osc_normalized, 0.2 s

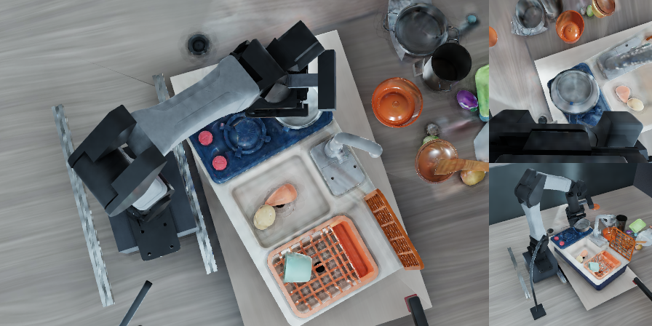R 238 107 159, 23 0 -97, -30 -95 -7, 46. Camera 126 -181 1525, 4 13 -99, 95 -30 0

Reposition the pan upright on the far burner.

[0.004, 0.003, -0.016, -0.007, -0.004, 0.004, -0.23]
